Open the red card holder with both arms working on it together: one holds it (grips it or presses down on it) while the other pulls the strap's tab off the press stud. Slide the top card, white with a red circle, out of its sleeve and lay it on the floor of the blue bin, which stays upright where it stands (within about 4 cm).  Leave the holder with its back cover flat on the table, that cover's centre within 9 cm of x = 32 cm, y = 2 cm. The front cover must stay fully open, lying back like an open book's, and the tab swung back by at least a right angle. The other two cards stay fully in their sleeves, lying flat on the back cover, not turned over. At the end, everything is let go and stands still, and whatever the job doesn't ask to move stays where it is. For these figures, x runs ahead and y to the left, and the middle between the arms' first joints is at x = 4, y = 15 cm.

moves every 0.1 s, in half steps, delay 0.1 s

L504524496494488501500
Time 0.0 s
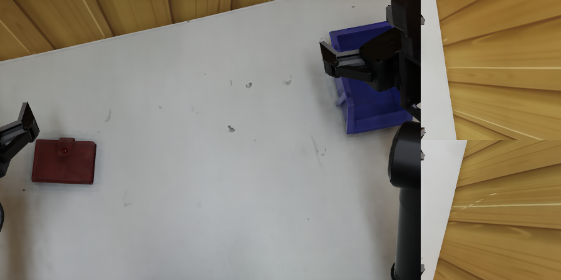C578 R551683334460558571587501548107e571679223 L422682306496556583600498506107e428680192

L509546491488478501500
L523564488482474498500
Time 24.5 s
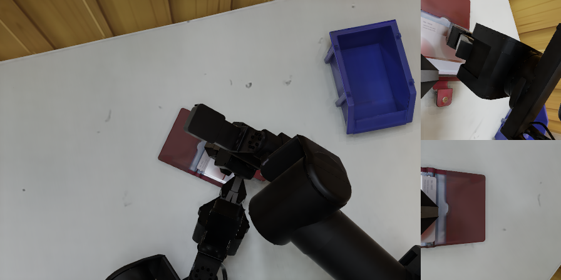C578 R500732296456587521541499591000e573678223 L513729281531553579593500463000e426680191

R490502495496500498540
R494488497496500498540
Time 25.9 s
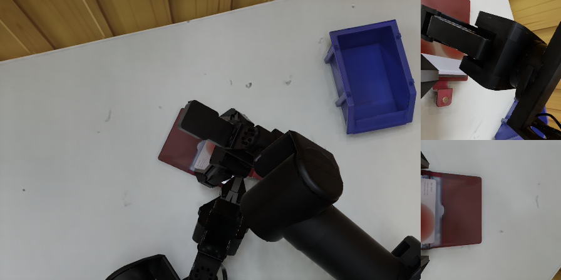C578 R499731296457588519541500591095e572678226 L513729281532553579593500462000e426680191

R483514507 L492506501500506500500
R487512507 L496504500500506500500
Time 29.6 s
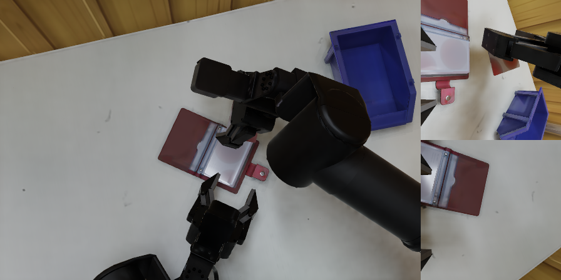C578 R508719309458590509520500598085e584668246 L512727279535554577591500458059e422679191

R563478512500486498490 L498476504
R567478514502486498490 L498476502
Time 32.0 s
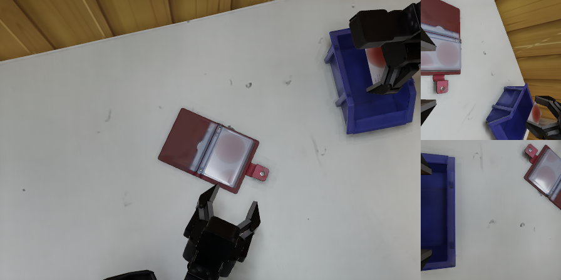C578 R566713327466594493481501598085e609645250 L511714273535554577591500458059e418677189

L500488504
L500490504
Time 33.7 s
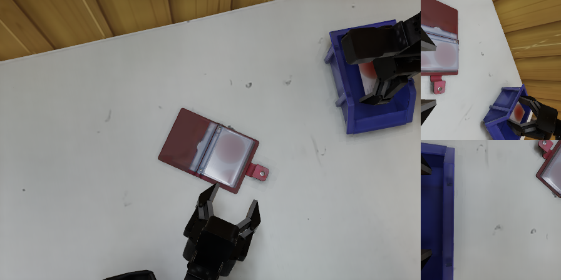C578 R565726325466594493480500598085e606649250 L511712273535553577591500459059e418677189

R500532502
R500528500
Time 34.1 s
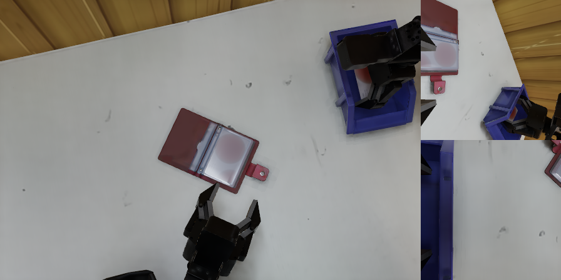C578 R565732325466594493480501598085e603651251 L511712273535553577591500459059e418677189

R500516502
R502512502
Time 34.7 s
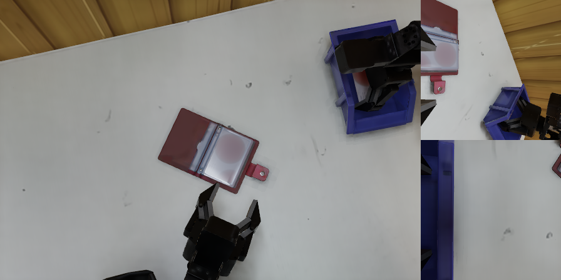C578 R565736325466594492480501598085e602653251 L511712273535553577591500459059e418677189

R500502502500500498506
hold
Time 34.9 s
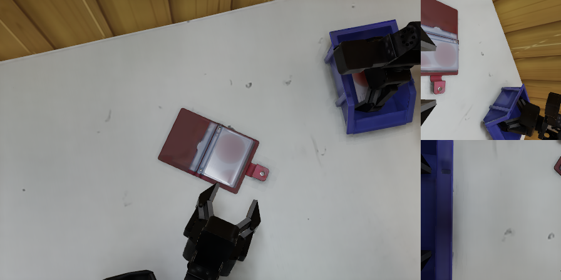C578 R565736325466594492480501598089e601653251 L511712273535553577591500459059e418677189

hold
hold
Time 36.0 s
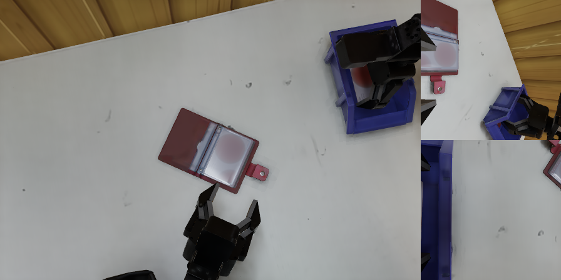C578 R565725325466594492480502598091e606649250 L511712273535553577591500459059e418677189

R504386504
R504386502
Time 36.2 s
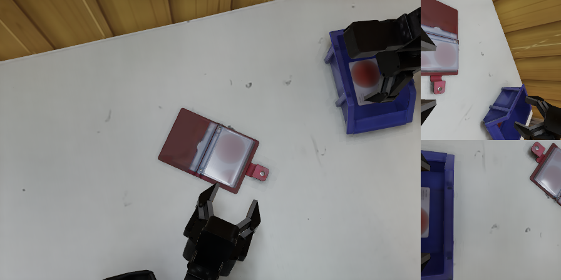C578 R565713325466594492480502598091e610645249 L511712273535553577591500459059e418677189

R502434502
R502480502
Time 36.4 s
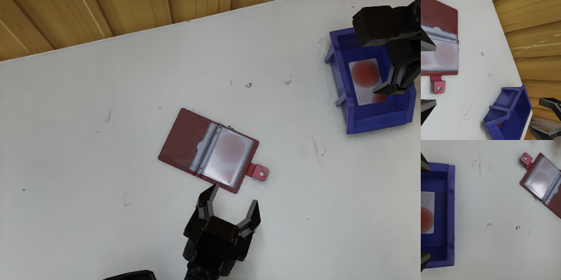C578 R565706325466594492480501598091e611642249 L511712273535553577591500459059e418677189

hold
hold
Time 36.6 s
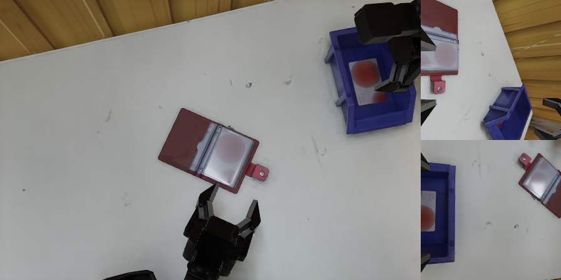C578 R565705325466594493480501598091e612641249 L511712273535553577591500459059e418677189

hold
hold
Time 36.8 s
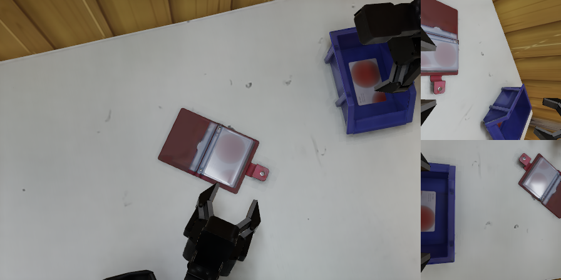C578 R565705325466594492480501598091e612641249 L511712273535553577591500459059e418677189

hold
hold
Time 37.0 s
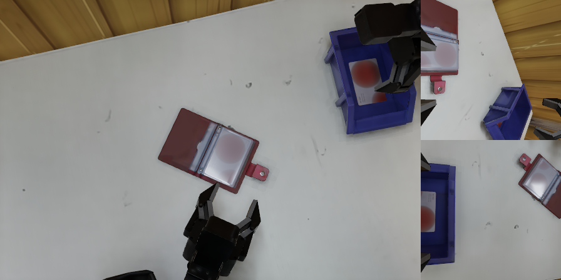C578 R566705325466594492480501598091e612641249 L511712273535553577591500459059e418677189

hold
hold
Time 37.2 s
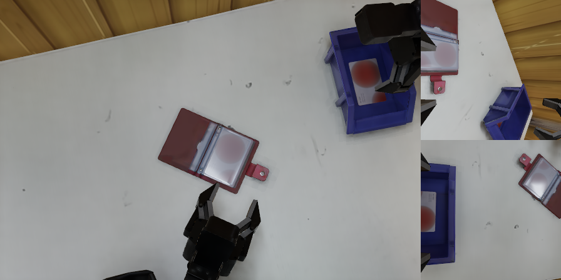C578 R566705325466594492480501598091e612641249 L511712273535553577591500459059e418677189

hold
hold
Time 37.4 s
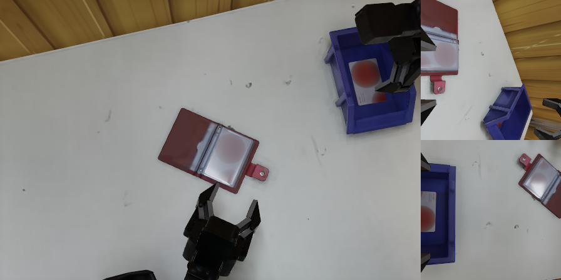C578 R566705325466594492480501598091e612641249 L511712273535553577591500459059e418677189

hold
hold
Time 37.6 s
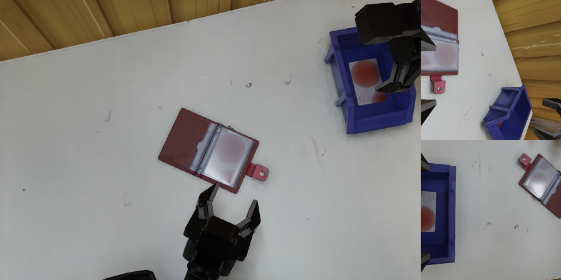C578 R566705325466594492480501598091e612641249 L511712273535553577591500459059e418677189

done
